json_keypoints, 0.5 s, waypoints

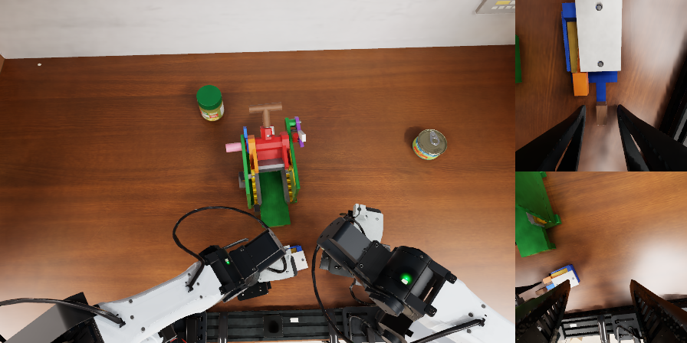R 148 -151 110, 33 -1 -94, -20 -98 -6, 79. L 116 32 14, 6 -26 -96, -98 -21 0, 41. Camera 67 31 785, 36 0 -93, -2 -100 -1
{"right": {"points": [108.4, -149.9, 222.8, 158.2, -102.4, 112.7, 138.1, -199.2, 106.4]}, "left": {"points": [109.1, 63.2, 129.6, 86.2, 25.8, 13.9, 145.5, 38.3, 14.0]}}

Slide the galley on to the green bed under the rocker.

{"right": {"points": [108.4, -149.9, 222.6, 158.3, -101.8, 112.6, 137.9, -199.7, 106.2]}, "left": {"points": [109.4, 63.0, 128.0, 106.2, 30.8, 12.0, 125.8, 35.1, 12.0]}}
